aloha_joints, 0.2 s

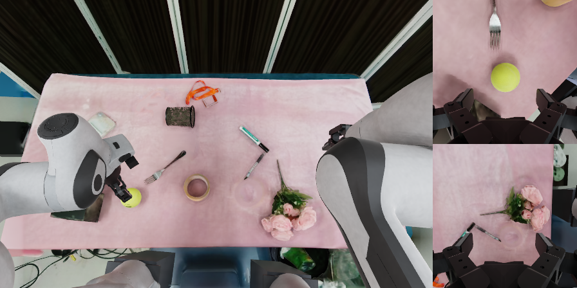R joints 0 -41 -1 -152 0 113 45, 337 -257 319, 2 0 -100, -100 1 -2, 85. L joints 13 -25 -5 -168 -2 134 12, 284 291 143, -15 -1 -99, -73 -68 11, 85. Camera 171 -4 849, 36 2 -93, 8 -100 0
[0.221, -0.445, -0.094, -2.933, -0.039, 2.345, 0.205, 1.00, 0.000, -0.717, -0.017, -2.659, -0.008, 1.970, 0.781, 1.00]

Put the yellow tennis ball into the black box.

[0.238, -0.363, -0.101, -2.947, -0.051, 2.420, 0.145, 1.00, 0.000, -0.717, -0.017, -2.659, -0.008, 1.970, 0.781, 1.00]
